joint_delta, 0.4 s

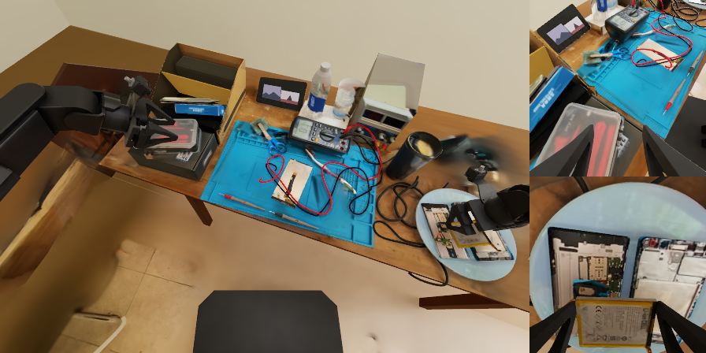R joints 2 61 23 -89 -57 -4 63, 406 -467 56, 8 -3 -100, 14 -99 4, 79. L joints 38 -44 -38 65 42 -65 -24, 590 243 174, 25 -75 -61, -95 -31 0, 47. Torso joints 0. Base. Camera 219 28 600, 50 -1 -87, 0 -100 1

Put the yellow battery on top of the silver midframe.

R462501500595498514525489 L500500500500500500500501 B500500500
